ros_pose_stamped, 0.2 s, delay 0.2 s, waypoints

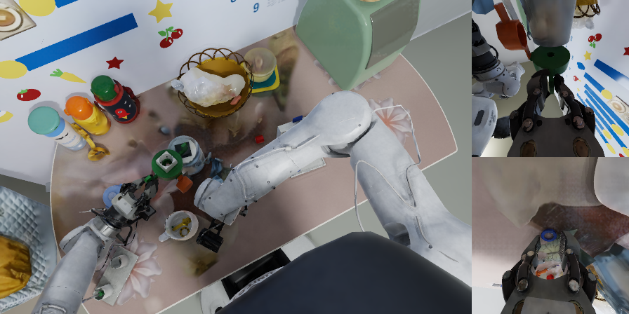R 296 -29 14, 1 0 -100, 86 50 0, 37. L 452 98 152, 25 -97 7, 97 25 1, 8. Camera 213 -20 914, 22 -14 -97, -54 -84 0
right_pose: {position: {x: 0.2963, y: -0.0294, z: 0.0141}, orientation: {x: 0.498, y: 0.867, z: 0.001, w: 0.003}}
right_gripper: {position: 0.0373}
left_pose: {position: {x: 0.4523, y: 0.0979, z: 0.1522}, orientation: {x: 0.420, y: 0.538, z: -0.447, w: 0.578}}
left_gripper: {position: 0.0085}

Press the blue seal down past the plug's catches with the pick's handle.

right_pose: {position: {x: 0.2934, y: -0.0300, z: 0.0127}, orientation: {x: 0.497, y: 0.868, z: -0.001, w: 0.002}}
right_gripper: {position: 0.0268}
left_pose: {position: {x: 0.4517, y: 0.0977, z: 0.1532}, orientation: {x: 0.423, y: 0.535, z: -0.444, w: 0.581}}
left_gripper: {position: 0.0000}
